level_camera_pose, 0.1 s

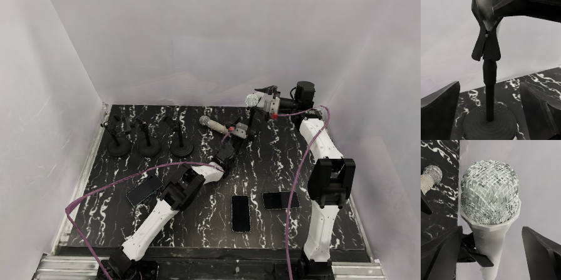R 196 679 670, -92 15 35, 8 -83 55, 68. L 172 788 646, 41 -41 82, 89 -1 -45, 67. Camera 943, 2 82 57, 100 -2 0
R549670418408515535508417555068 L543697411541459582589499455067

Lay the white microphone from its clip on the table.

R547670419408514536508417555068 L543697411541459582589499455068
